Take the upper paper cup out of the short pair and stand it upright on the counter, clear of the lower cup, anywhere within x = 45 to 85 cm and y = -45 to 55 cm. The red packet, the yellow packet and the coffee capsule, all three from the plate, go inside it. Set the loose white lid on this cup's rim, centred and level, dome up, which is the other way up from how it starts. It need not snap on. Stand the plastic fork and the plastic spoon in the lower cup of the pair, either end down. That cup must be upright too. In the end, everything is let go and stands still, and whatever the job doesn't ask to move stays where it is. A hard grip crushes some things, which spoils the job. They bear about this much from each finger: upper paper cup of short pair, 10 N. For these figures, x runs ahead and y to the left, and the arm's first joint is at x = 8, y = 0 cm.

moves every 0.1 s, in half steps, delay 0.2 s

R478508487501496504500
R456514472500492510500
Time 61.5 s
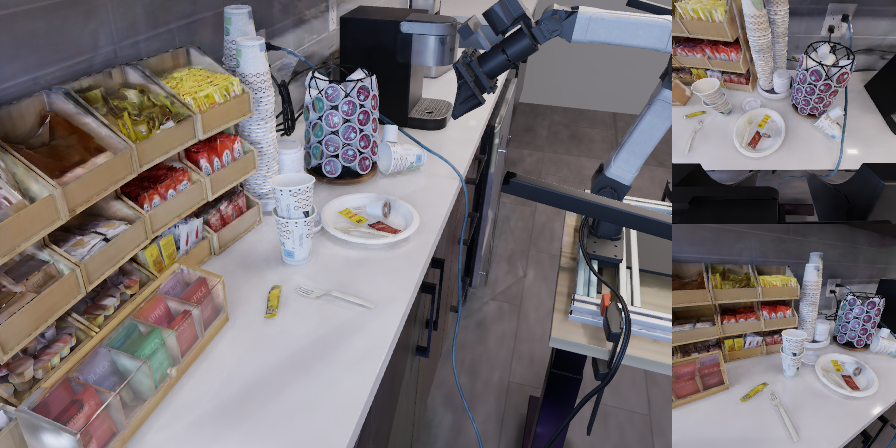C530 R562607551429565527535499594073

R441530459500490510500
R441558451497488503500
R443580452495490497500
R442588455497492495500
R442588455497492497500
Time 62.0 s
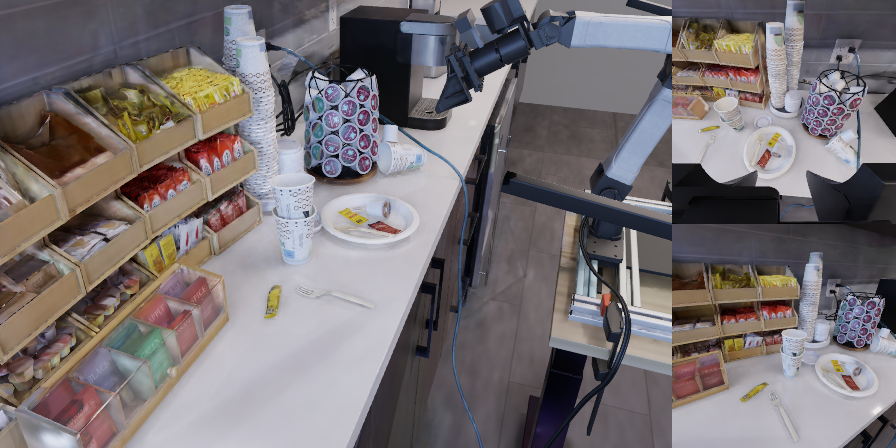C530 R550602545417552523527500596073

R442586455497492497500
R444588456497492497500
R444590456499492496500
R446592456499492496500
R446592456501492496500
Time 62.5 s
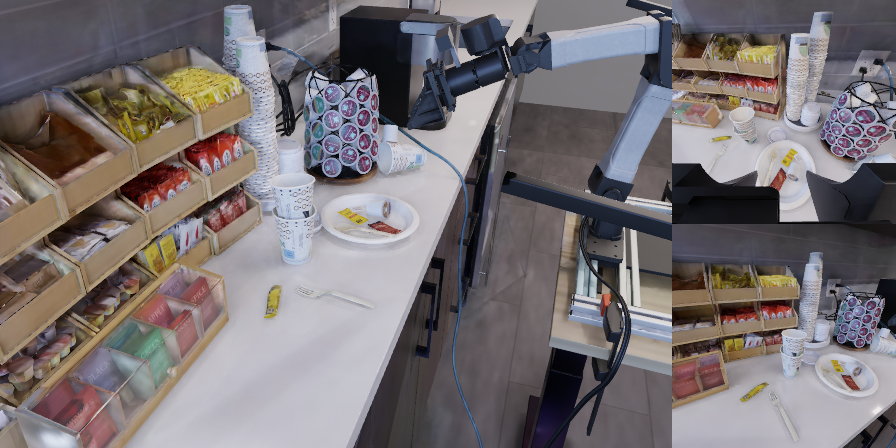C530 R534607536410541516518502598073

R446594456501490494500
R446594456501490494500
R444594456501490496500
R443590452501490498500
R443588452503488497500
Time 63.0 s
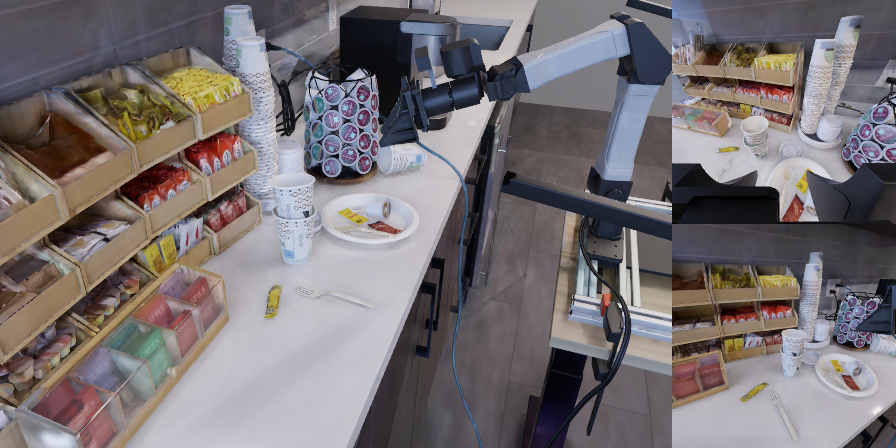C530 R519613527405531509510502599073

R443584452504488499500
R439574453504488501500
R440562455505488503500
R455544466504490501500
R462540470504492501500
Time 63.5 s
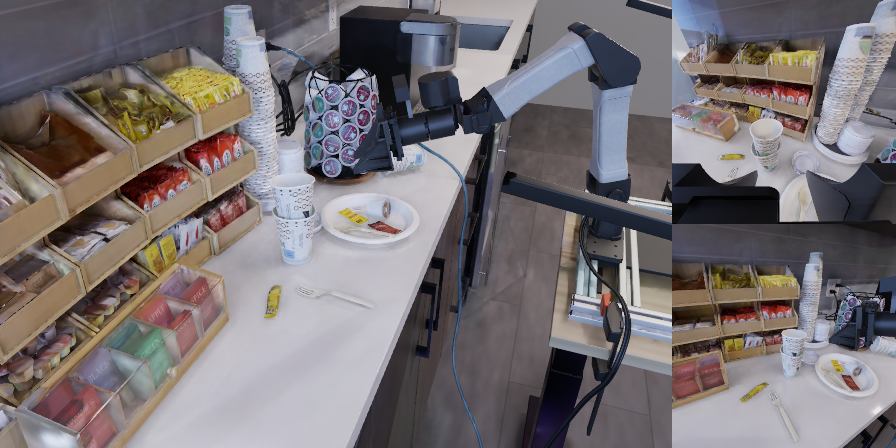C530 R505623518403524502503502600073

R464536472504492501500
R464538470504490501500
R471544472504490499500
R477544475503492497500
R482542476503492495500
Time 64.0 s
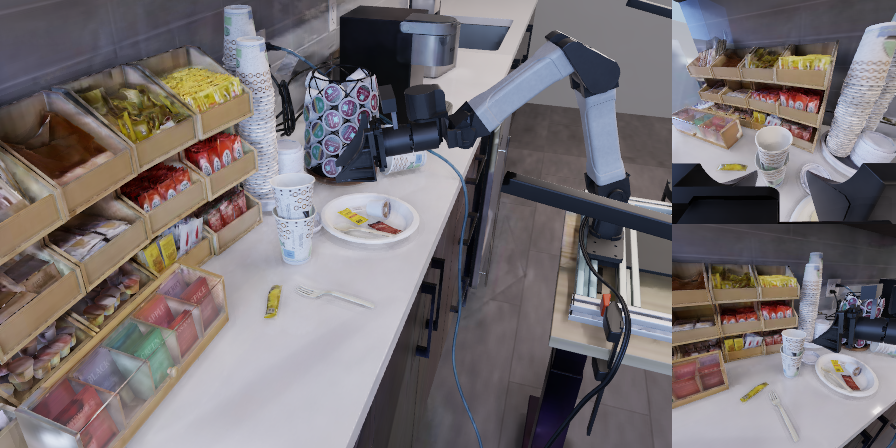C530 R497625514402518499499501600073

R482538476503492497500
R482536478503492497500
R482540478503492497500
R484542477503492495500
R489540480502494493500
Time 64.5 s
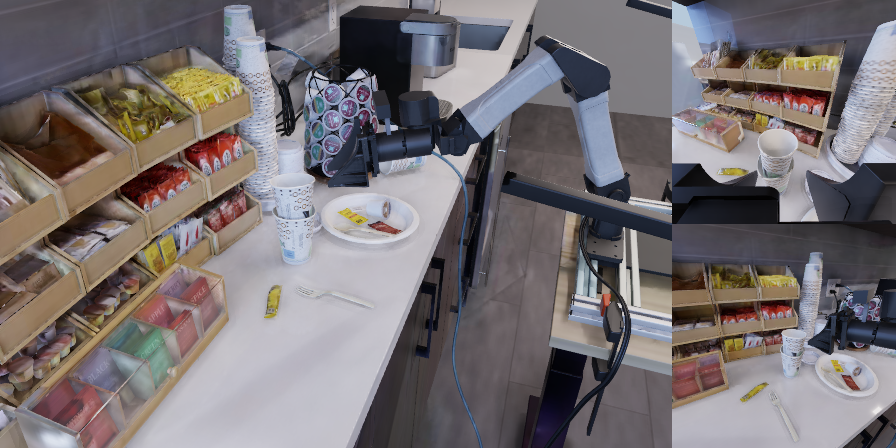C530 R493626512401515497497501600073

R494538483502494493500
R496534484502494493500
R499536486502496493500
R499536486502496493500
R499536488502496493500
R498532490502496493500
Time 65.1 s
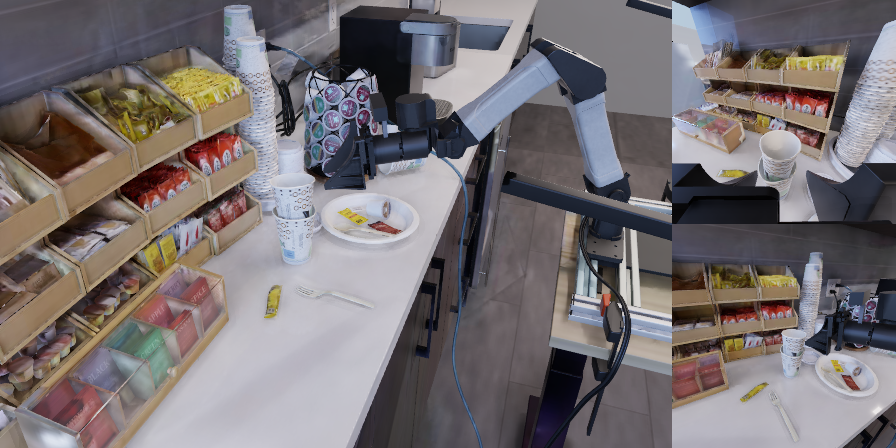C530 R492627511401515496496501600073

R499520494
R500508498
hold
hold
hold
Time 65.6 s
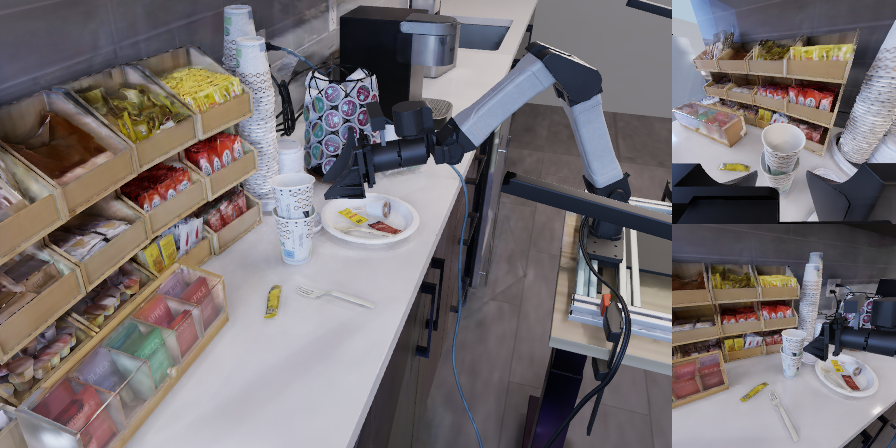C530 R492632509402518494494500600073

R491504498
R483510498
R472520496
R464528496
R462530497
R464528496
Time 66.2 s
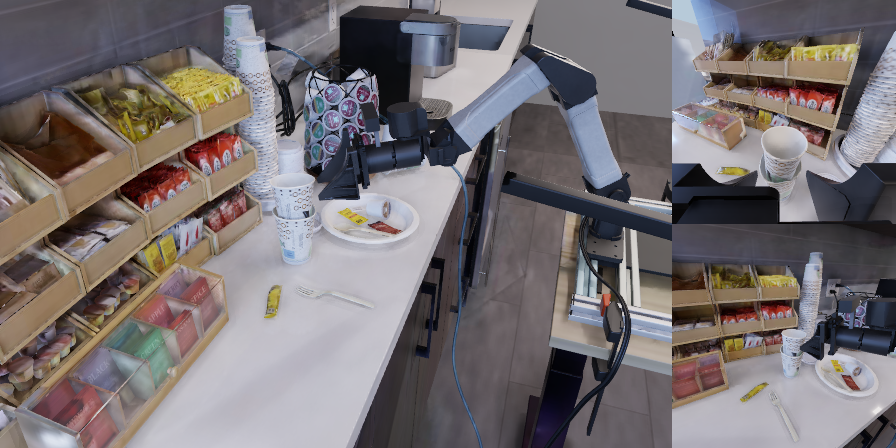C530 R488632509402517494494500600073

R479520497
R483518498
R484518500
R488516501
R490520500
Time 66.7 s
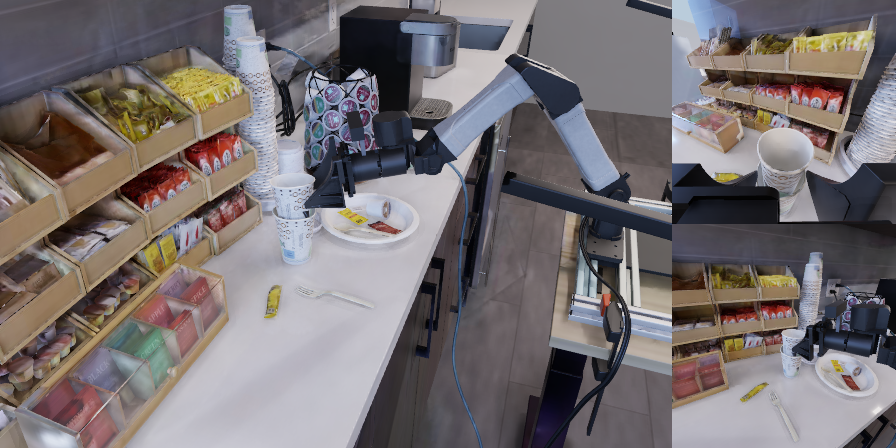C530 R482636508402516494494500600073

R490520500
R488518501
R488518501
R488520501
R488522501
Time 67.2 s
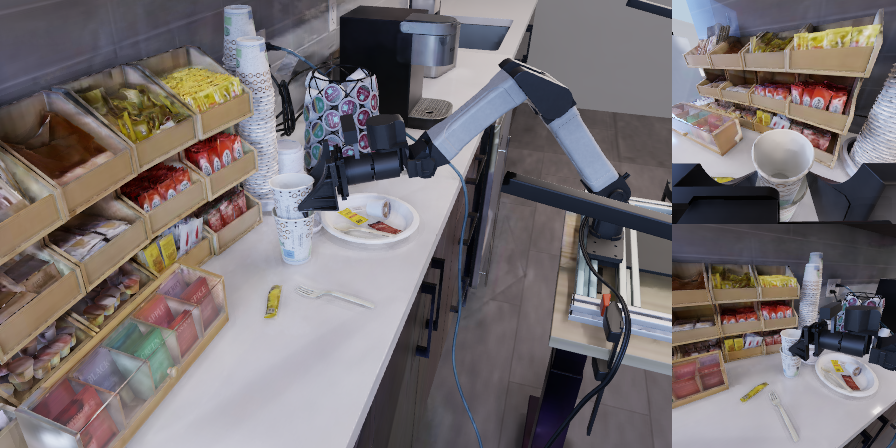C530 R479637508402516494494500600073

R494522501
R500522502
R503520503
R502514501
R503514503
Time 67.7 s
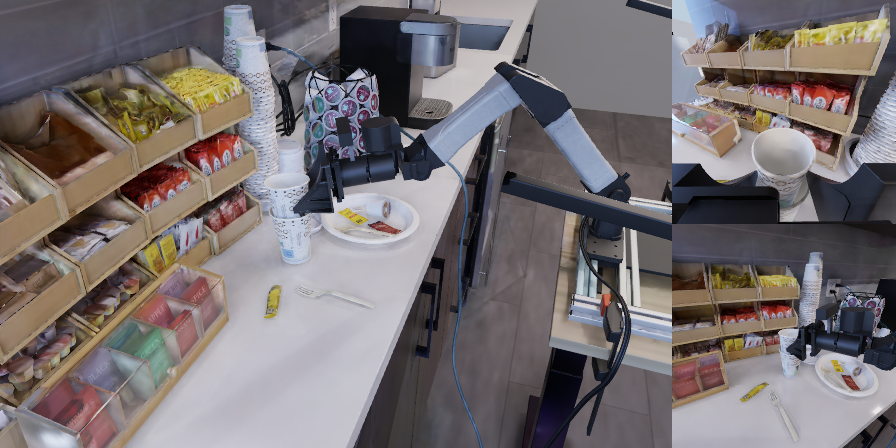C530 R477638508401516494494500600073

R502514501
R502514501
R502512501
R502510501
R500506502
R500504502
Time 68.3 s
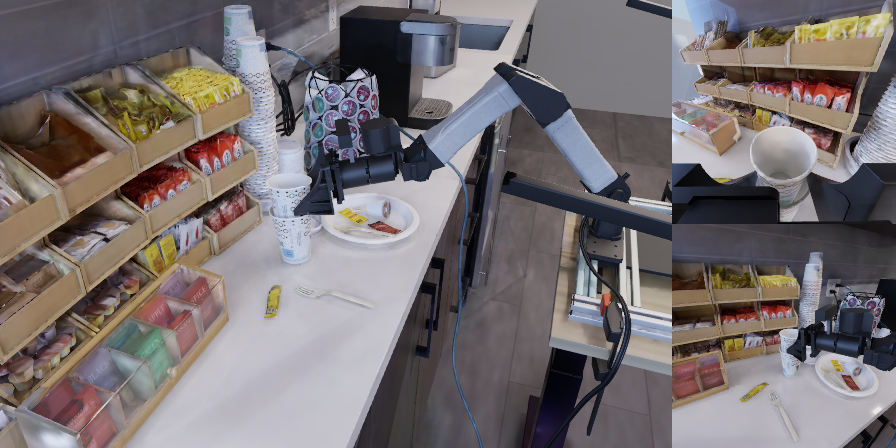C530 R477640508402517494494500600073

R500504502
R500502502500500500495
R500502502500500500495
hold
R500502502500500500508
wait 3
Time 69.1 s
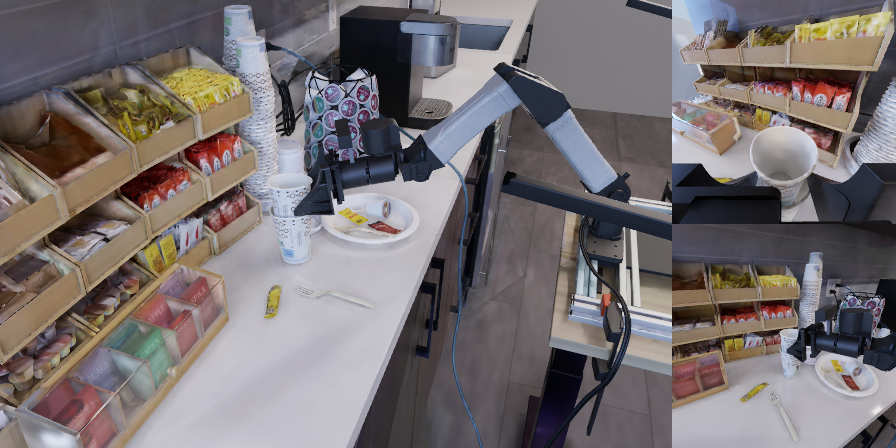C530 R477640508402517494494500600071

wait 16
R502482501501500504500
R504462501499500506500
R508430500499500513500
R510396500498500519500
R515362504499502523500
R516328508499502529500
R515342509498502527500
R533344527499508521500
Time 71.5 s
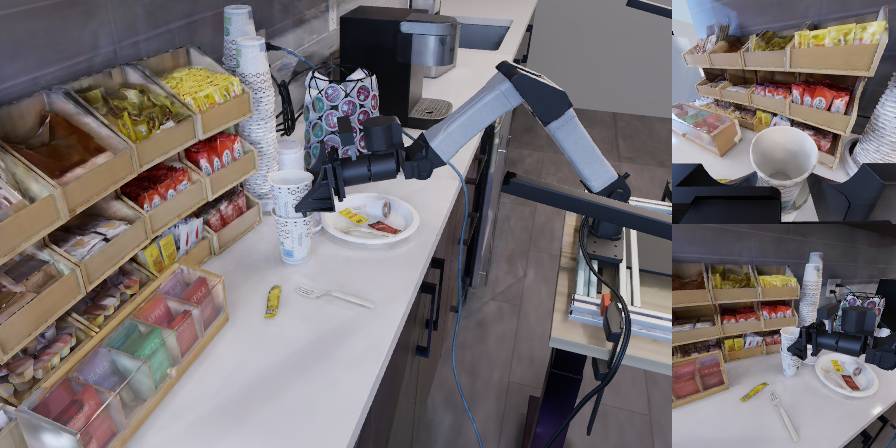C530 R477636508401515493493500600071

R553352547499514515500
R566364560500518510500
R569368574501522512500
R569382580500524510500
R552414559501520506500
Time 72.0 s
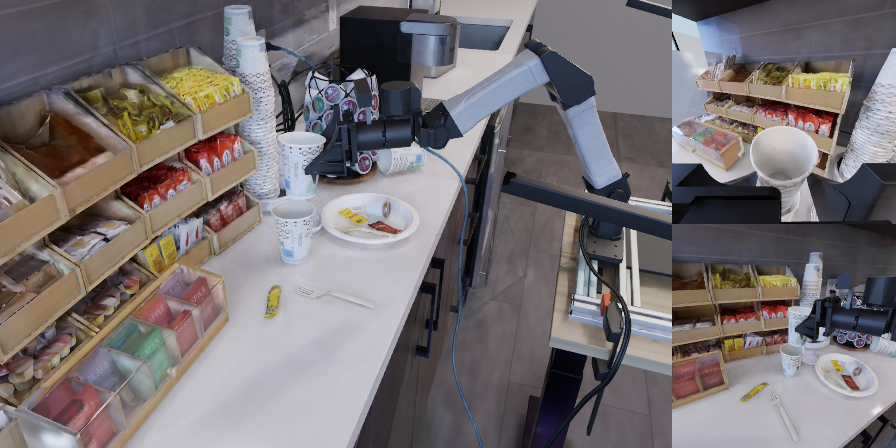C530 R484616511400509496496500600071

R555444558501520506500
R565464564501520504500
R578472576501524504500
R559454566502520508500
R556452562503520512500
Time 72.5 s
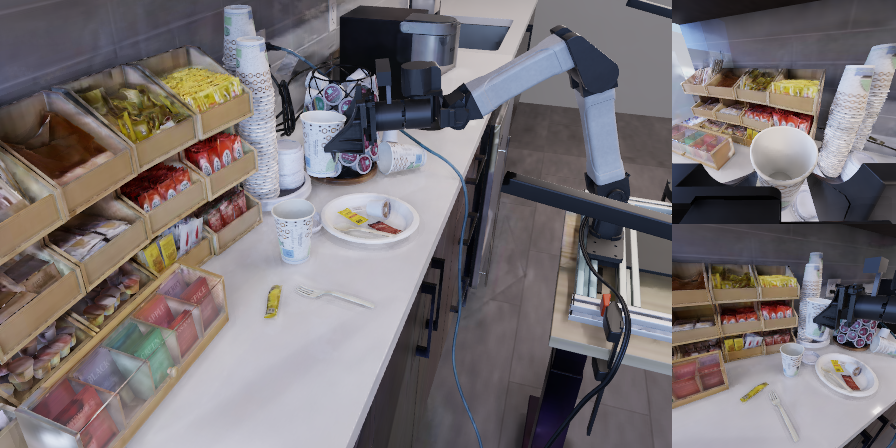C530 R494612520401511505505499600071

R560462561503520512500
R572480569502522508500
R557476558501518506500
R555478557502518508500
R557480556502518510500
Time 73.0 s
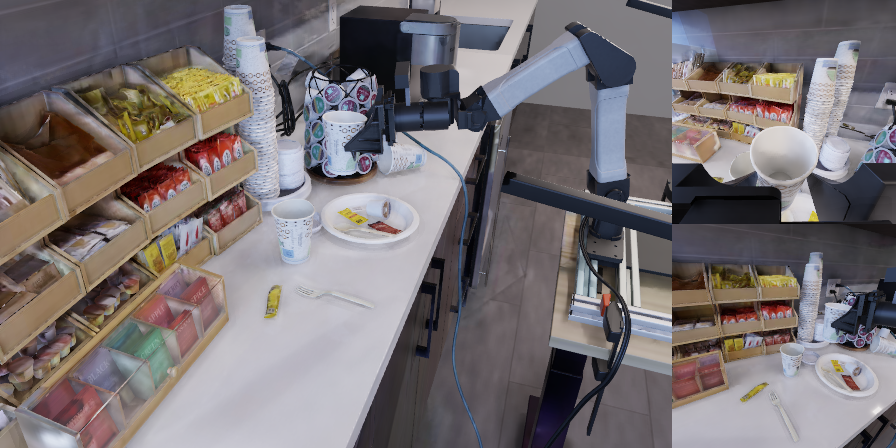C530 R504616531402513514514498599071

R567492564504520507500
R553484555504518507500
R553484555504518507500
R556486554502518510500
R567494564504520509500
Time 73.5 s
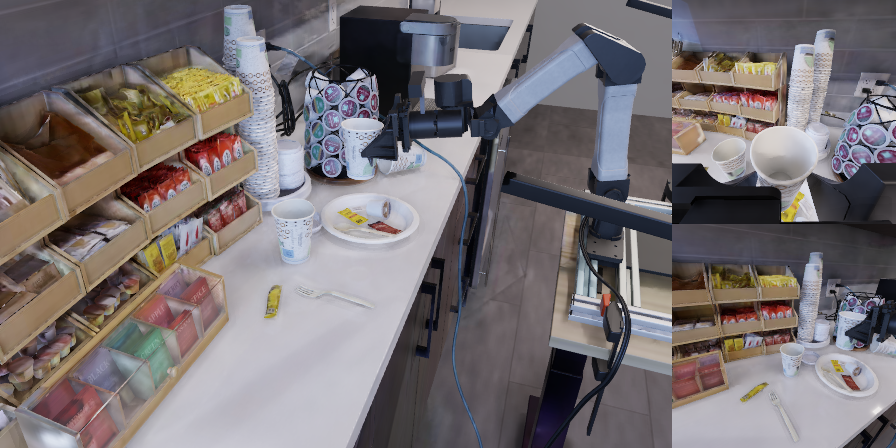C530 R513623539403514522521497598071

R552486551504518507500
R552490551503516505500
R554490553504516507500
R563498563504518507500
R548492546504514507500
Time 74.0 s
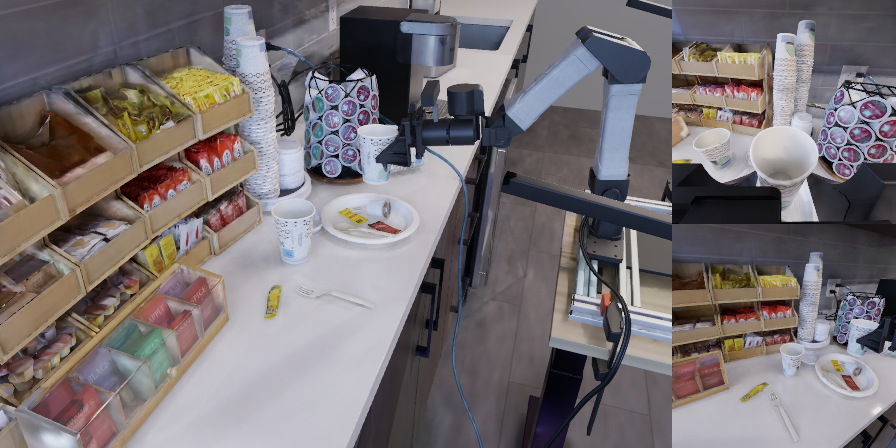C530 R522629548406515529529496596071

R547494542504514507500
R550494545504514509500
R561506557503516505500
R548498546503514505500
R545498540503512505500
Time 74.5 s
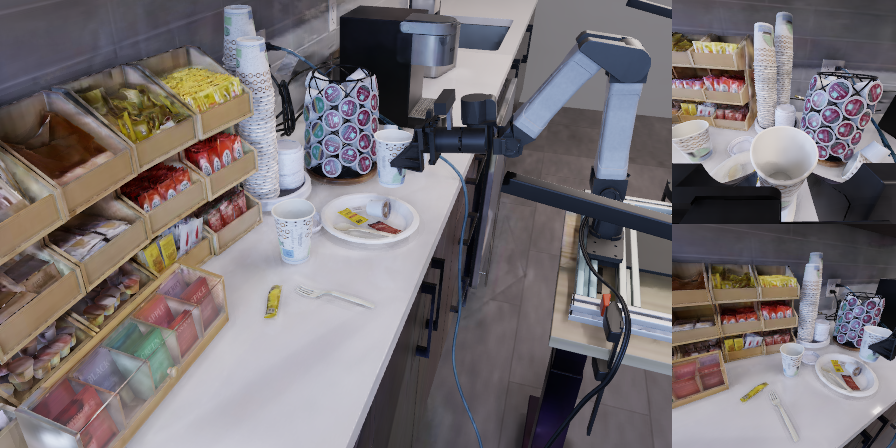C530 R532637557409515538538495592071

R545500542506510507500
R554514551505512503500
R545516540502510500500
R536520530502508500500
R531514527502506501500
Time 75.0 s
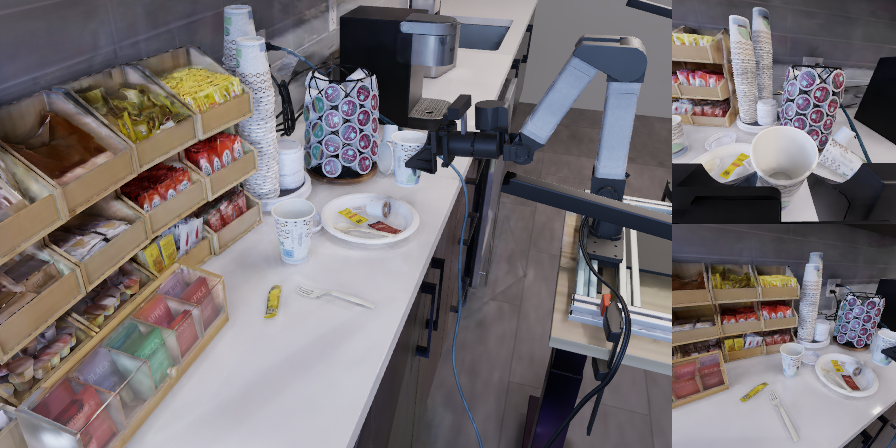C530 R542641567413514547546494588071

R531514527502506500500
R527512524502506500500
R521504520
R518502516502504501500
R518500516
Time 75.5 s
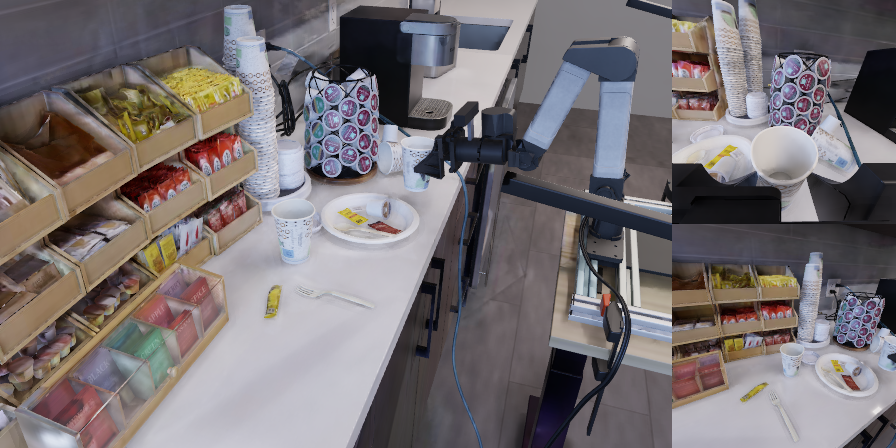C530 R548646572415515550550494586071

R516498515502504501500
R514498515
R514498515502506501500
R514496513
R511492510
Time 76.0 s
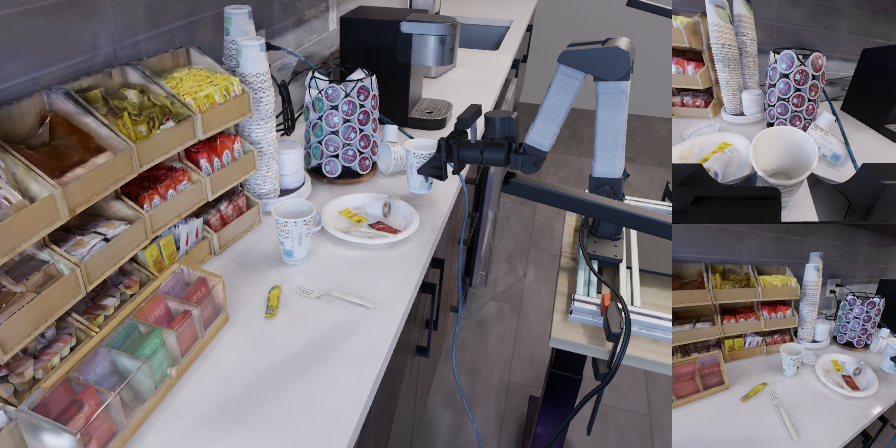C530 R550649574416515552551493586071

R509488510
R506488509
R506488509
R506488509
R506490507
R503488505
R501488504
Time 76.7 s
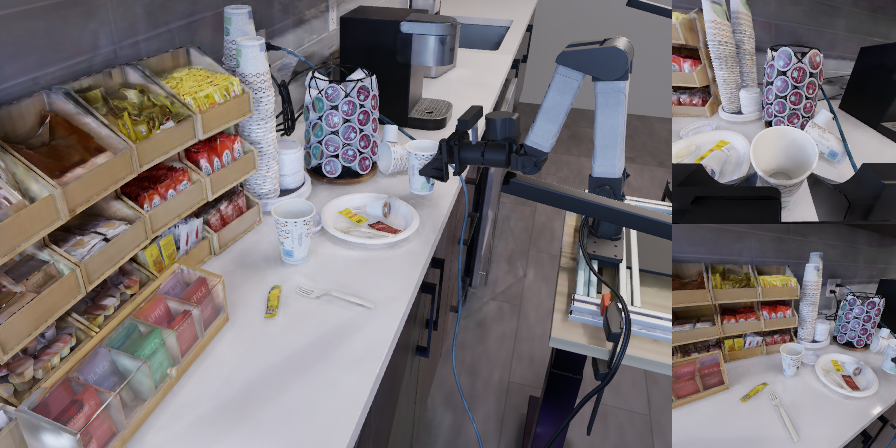C530 R552649574416516552552493585071

R500490502
R500488502
R499490502
R499492502
hold
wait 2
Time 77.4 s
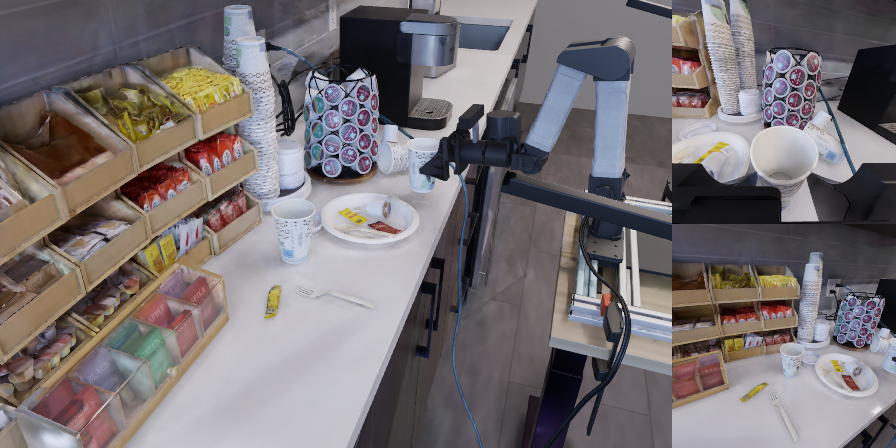C530 R552648575416515553552493585071

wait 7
R500506502
R500512502
R500520500
R503538497496498493500
R503546497494498493500
R503544497494498493500
R505550495494498491500
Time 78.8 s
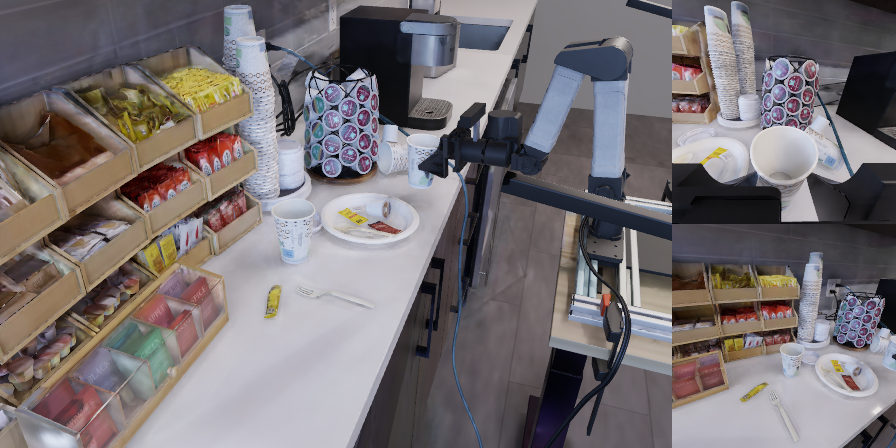C530 R551646576416510554553493584071

R504548493494498491500
R506548492494498493500
R506544492494498491500
R508542490494498491500
R506538490494498491514
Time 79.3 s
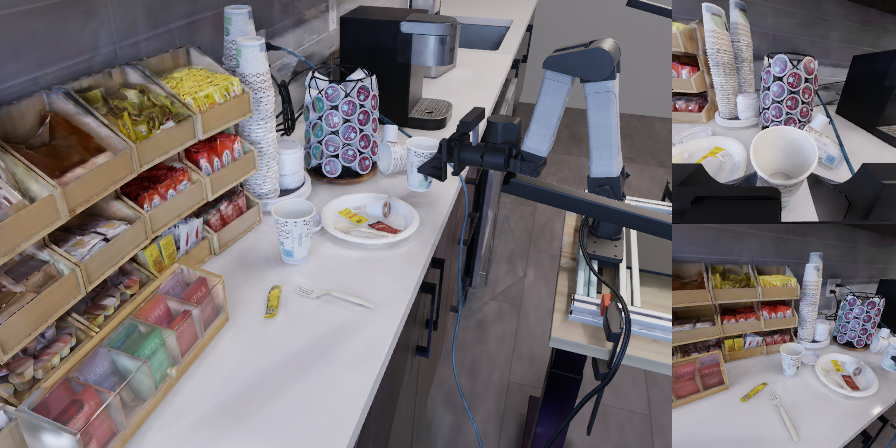C530 R551649577416509554554493584071

R506538490494498491500
R506536490494498491500
R506534490494498491500
R506528490494498493500
R502516493497498495500
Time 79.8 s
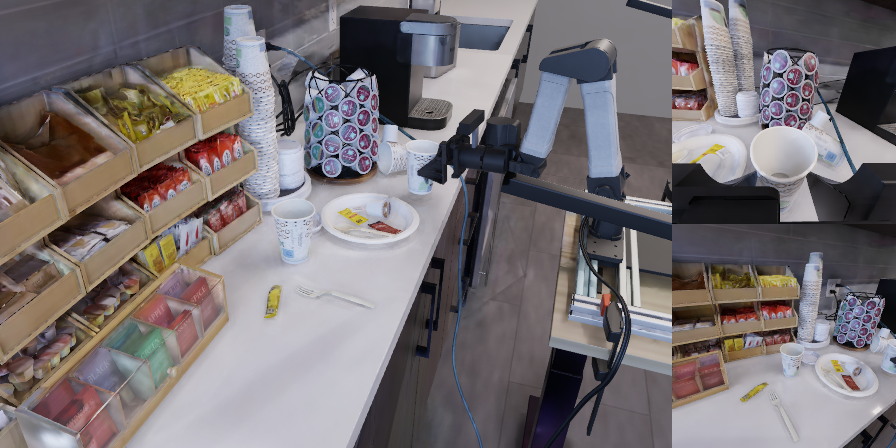C530 R551651576417511554554493584073

R501510496
R499506496
R499504496
R500504498
hold
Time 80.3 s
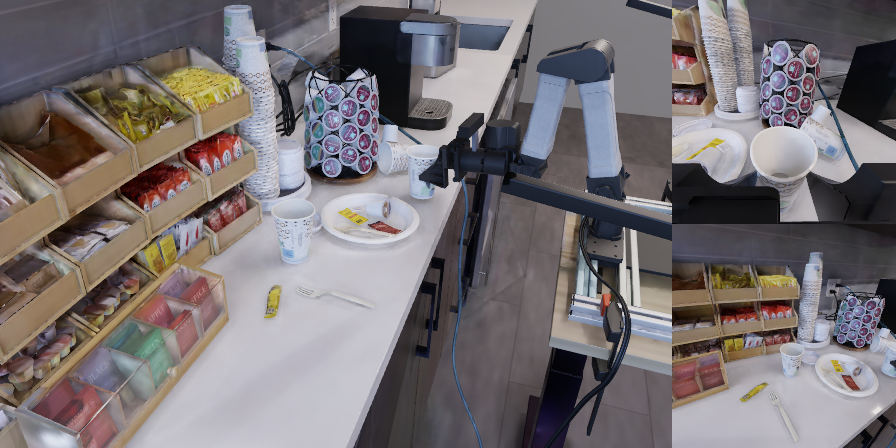C530 R552653576417513554553493584073

hold
hold
R500504498
R500510498
R514510488
R528506479
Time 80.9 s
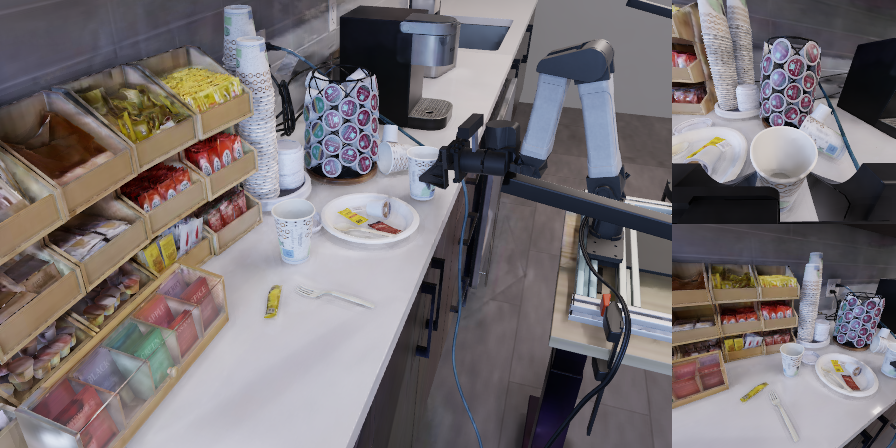C530 R552655576417515554553493584073

R543484467501498506500
R551464463504498507500
R535450473505498511500
R509418463504498509500
R495408448499498502500
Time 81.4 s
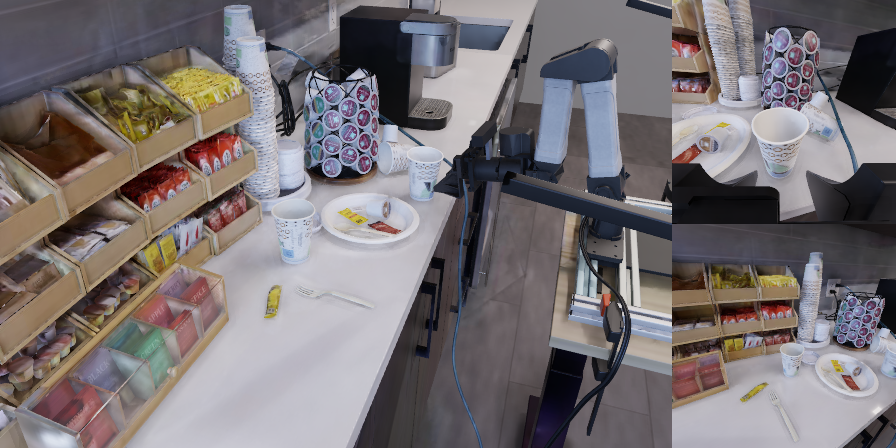C530 R561657570417518553553493584073

R469382431495498497496
R444366438493504496500
R420354443490508494495
R435370477496512509500
R438376474494514508500
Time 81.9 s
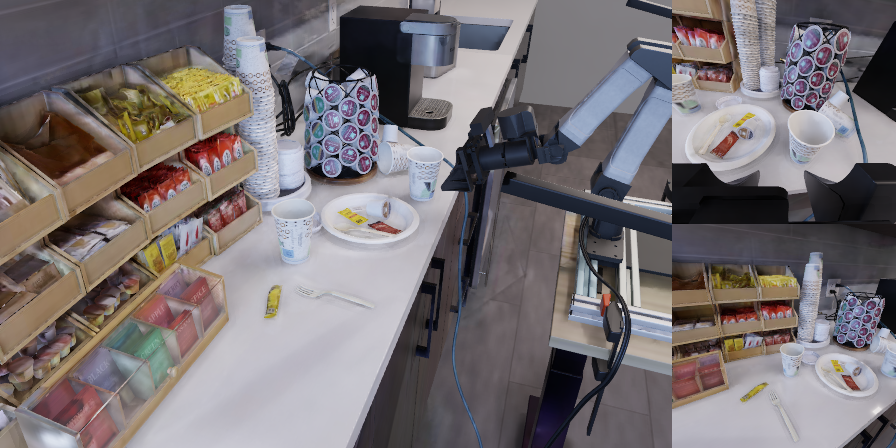C530 R559648554418538544544491590067

R447408468488512495495
R429408454486508493495
R425412463485508497500
R423438463484508492496
R419456462481508488500
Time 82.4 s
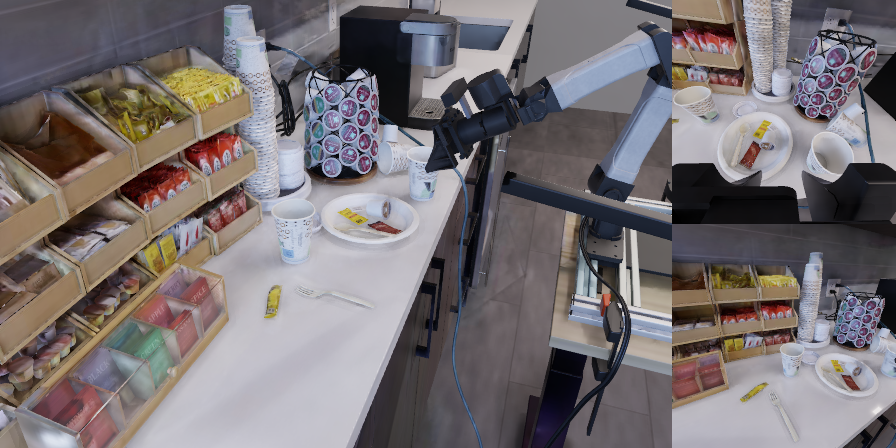C530 R548634544425552541543492590060

R424464469484506494500
R423480473484504494500
R422494474483502490500
R421502472483500490500
R422516476481500490495
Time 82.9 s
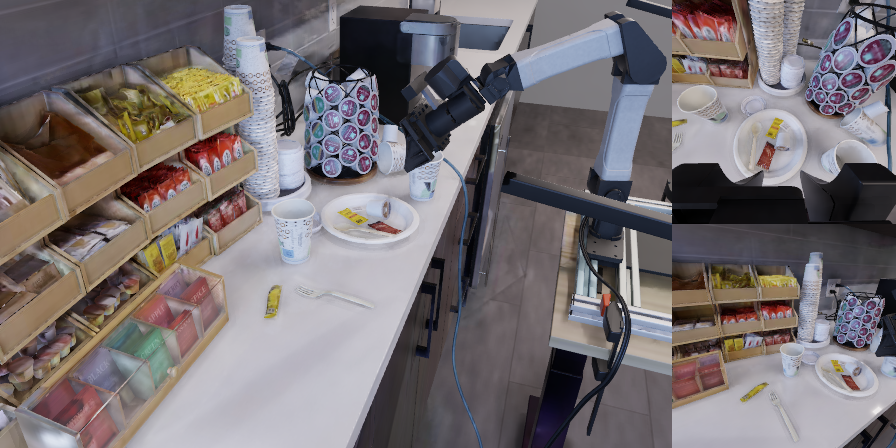C530 R536633538436568536544494590055

R423524482481500490495
R421530486481500490500
R423538488481500490500
R423540488481500490500
R426536493482500492500
